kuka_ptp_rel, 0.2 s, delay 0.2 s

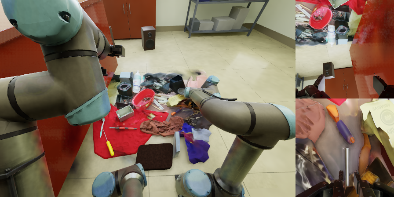R joints -99 -110 -102 -55 102 81, 573 -399 79, 9 20 -98, 100 1 9, 22. L joints -75 -55 -83 -77 84 15, 348 152 689, 82 11 -56, -3 99 15, 88. Camera -80 -2 889, 68 0 -73, -2 -100 -2

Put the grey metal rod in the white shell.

R: PTP_REL {A1 0.06, A2 -0.19, A3 -0.01, A4 0.20, A5 -0.01, A6 0.06}
R: GRIP(21.6)
